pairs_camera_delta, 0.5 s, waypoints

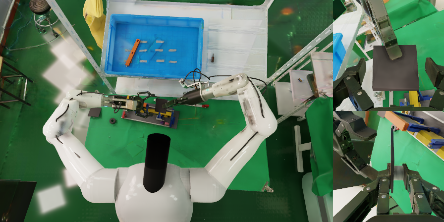R -6 -26 1091, -78 22 58, 59 -1 80, 18. L -44 -29 1078, 97 8 24, -10 99 10, 88. Camera 1347, 1 -30 -95

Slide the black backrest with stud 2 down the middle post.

R: position x=+0 y=+0 z=+0 rotation rx=-0.1 ry=+0.0 rz=+0.0 grip=-18 | L: position x=-6 y=-1 z=+0 rotation rx=+0.1 ry=-0.2 rz=+0.1 grip=+1
